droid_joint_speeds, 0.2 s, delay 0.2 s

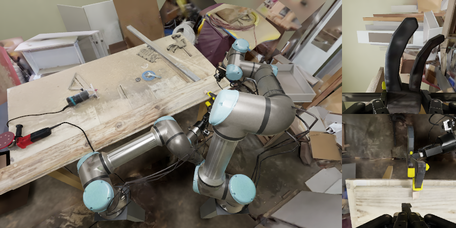R joints 72 -73 95 -122 -80 -44, 655 -333 183, 21 11 -97, -45 89 0, 0. L joints 28 0 68 -250 -71 -90, 580 -315 -94, 73 -68 2, 1 -2 -100, 56. Camera -143 -10 1034, 55 -1 -84, -4 -100 -2

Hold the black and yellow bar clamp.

[0.14, 0.14, -0.07, 0.16, -0.19, 0.13, 1.00, 0.06, 0.05, -0.08, 0.03, -0.06, 0.00, 0.81]
